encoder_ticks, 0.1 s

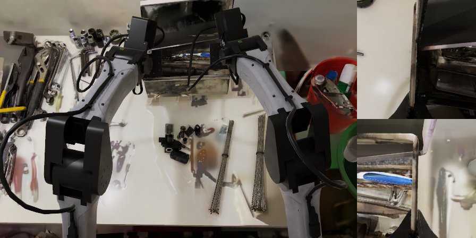R joints 14 136 118 -37 9 10, 589 -104 84, 59 -1 -81, 2 -100 3, 2. L joints -13 128 107 -34 -10 -13, 562 123 89, 58 3 -81, 4 -100 0, 3. Camera -6 11 855, 46 2 -89, 0 -100 -3
2211,3594,3393,1632,2149,2158,2,1895,3509,3263,1666,1940,1895,3

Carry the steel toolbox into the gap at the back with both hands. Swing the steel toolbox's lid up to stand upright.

2210,3601,3361,1668,2137,2172,0,1899,3520,3234,1712,1964,1924,0
